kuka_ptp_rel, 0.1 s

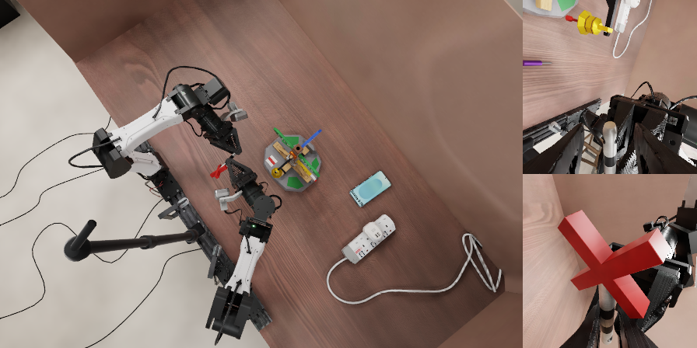R joints 37 80 41 38 -54 -82, 224 87 276, 0 100 -3, 18 3 98, 9. L joints -1 79 73 -72 59 -25, 256 108 272, 12 -86 -50, 26 -46 85, 37. Camera 181 -132 1406, 8 12 -99, 81 -58 0

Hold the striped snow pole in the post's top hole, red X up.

R: GRIP(0.0)
L: PTP_REL {A1 0.64, A2 0.45, A3 0.74, A4 -1.05, A5 0.09, A6 1.02}
L: GRIP(38.2)
